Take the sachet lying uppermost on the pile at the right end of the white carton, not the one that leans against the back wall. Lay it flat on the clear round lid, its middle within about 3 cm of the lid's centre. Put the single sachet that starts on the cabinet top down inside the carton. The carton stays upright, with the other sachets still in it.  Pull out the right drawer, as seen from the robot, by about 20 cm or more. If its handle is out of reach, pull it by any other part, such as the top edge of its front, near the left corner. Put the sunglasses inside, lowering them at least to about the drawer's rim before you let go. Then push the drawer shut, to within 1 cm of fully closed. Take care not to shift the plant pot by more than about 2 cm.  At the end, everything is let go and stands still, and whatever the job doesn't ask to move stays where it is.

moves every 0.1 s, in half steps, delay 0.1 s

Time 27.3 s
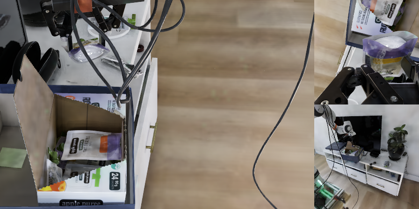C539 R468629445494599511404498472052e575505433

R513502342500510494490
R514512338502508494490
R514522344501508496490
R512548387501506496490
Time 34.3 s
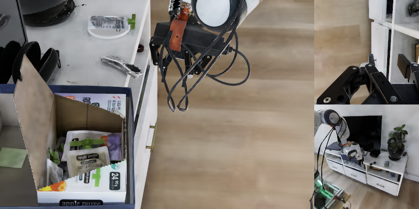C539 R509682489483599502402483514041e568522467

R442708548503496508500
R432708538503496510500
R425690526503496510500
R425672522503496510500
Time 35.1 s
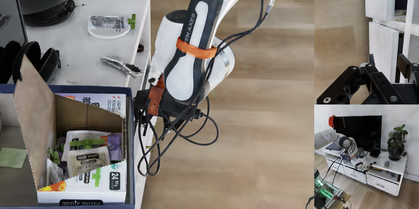C539 R497728495481598501403482514041e559569473

R451594520505498504500
R467582517505498504500
R479560515505500504500
R488542515506500502500
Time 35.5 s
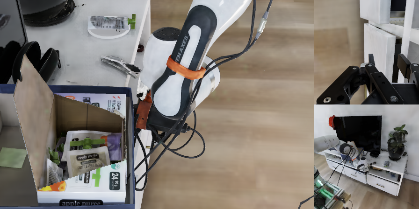C539 R490738496481598500403481512041e561583470

R494526515
R497518512
R499516508
R503516508
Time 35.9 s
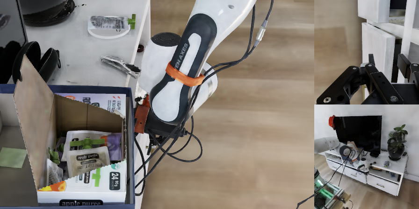C539 R489741497480598501403480511041e562588469

R504514506
R505512504
R501506503
hold
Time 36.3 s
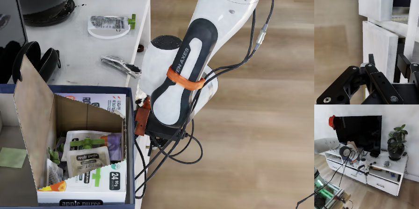C539 R489743498480598502403480511041e563590468

hold
hold
hold
hold
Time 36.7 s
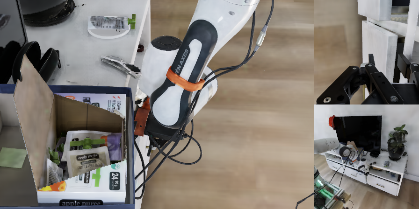C539 R489743498480598503403480512041e563590468

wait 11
R503508499
R503518499
R503522499
R502528501
R499528502
R495526502
R494524504
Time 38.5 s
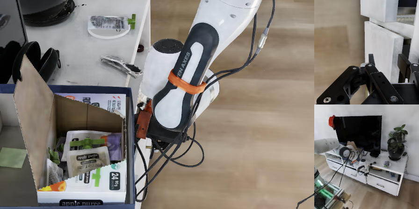C539 R491745497481598502403480512041e563592468

R492522503
R492520503
R494520504
R495520502
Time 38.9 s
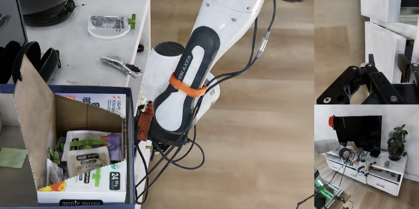C539 R491746497480598502403480512041e564594467

R497520503
R499520504
R499518504
R499518504
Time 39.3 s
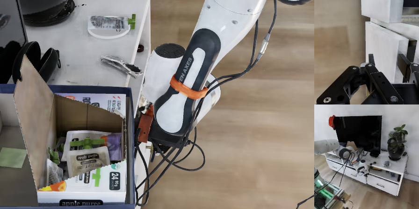C539 R491747497480598503403480512042e565595467

R499516504
R499516504
R499516504
R499516504
R499516504
R501516503
R504516500
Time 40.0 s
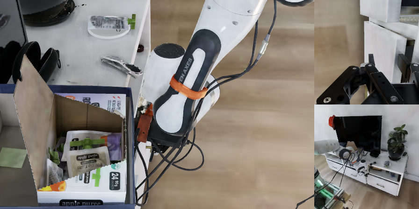C539 R490747498480598503403479511042e565595467

R507516498
R510516497
R510516497
R510516495
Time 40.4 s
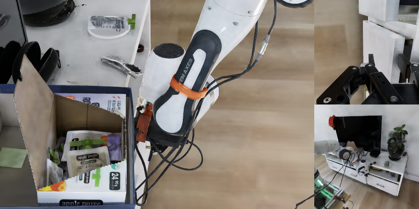C539 R489747498479598503403479511042e565596467

R510516495
R517518494
R522520494
R526522493
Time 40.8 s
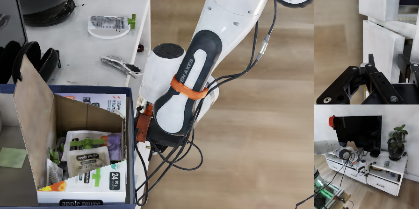C539 R489747498479598503403479511042e565596467

R531526493
R538528491
R545532490
R551534490
R560538489
R567540488
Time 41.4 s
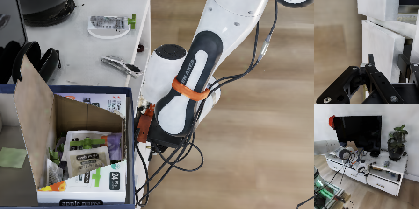C539 R489748498478597504403477511042e565596468

R576544487496500494500
R585548486497500492500
R594550485495500490500
R603554485496498488500
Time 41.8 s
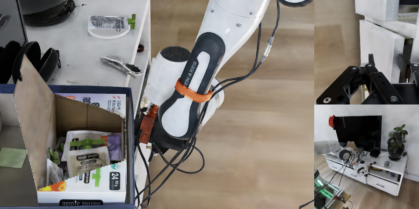C539 R490748498474597505404474512042e566597468

R610556483494498487500
R619558482493498484500
R628558481492498482500
R637558481493496480500
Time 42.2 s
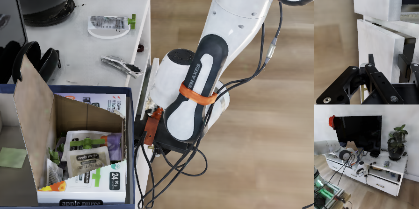C539 R491748498471596506405471512042e566596469

R644560479493496480500
R645560480492496477500
R644560479492496477500
R635560480490496477500
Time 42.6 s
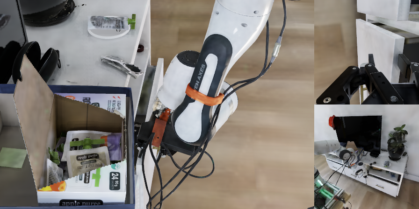C539 R495748497470595507406469512042e566595470

R626560481490496477500
R619560482490498477500
R612560482492498477500
R610562483492496477500
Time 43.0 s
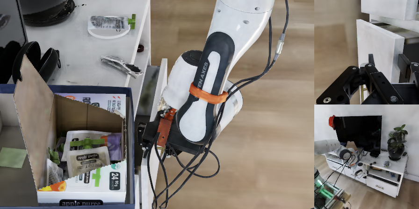C539 R498748497471595506405470512042e566594472

R607562484492496477500
R607562484494496478500
R607562484492496477500
R594550485492496477500
R581538487492496477500
R560518489492496477500
R540500492494496478500
R517488494493498480500
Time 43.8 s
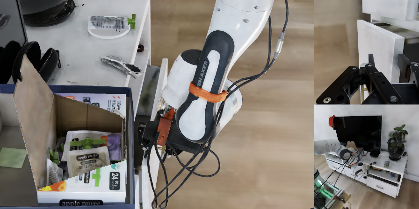C539 R498748497472596505405472512042e566593472

R493478497496498483500
R472480500496498488500
R450482502498500493500
R454500501
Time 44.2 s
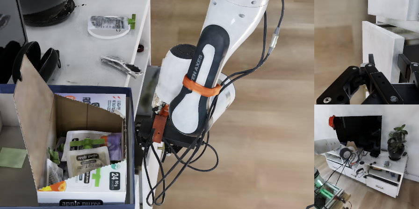C539 R497747497479598502403479511042e565592471

R465520501
R494530498
R518534498
R533528498
